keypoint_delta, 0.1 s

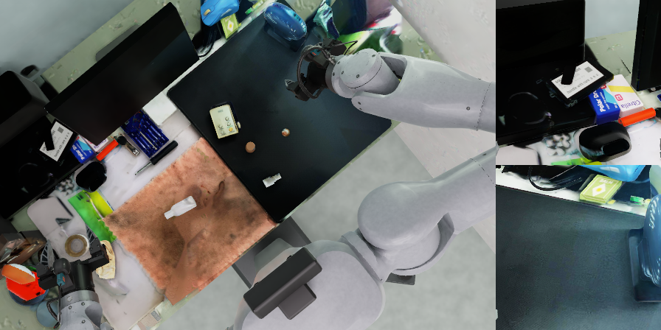R 114 1158 322, -43 83 35, 61 -2 79, 82. L -375 1144 -50, -34 55 76, 91 1 40, 83. Camera 1366, 0 100 9, 100 0 0

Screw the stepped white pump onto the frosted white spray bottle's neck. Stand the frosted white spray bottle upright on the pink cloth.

R500502497523499528473500467 L502500501473504485532504514
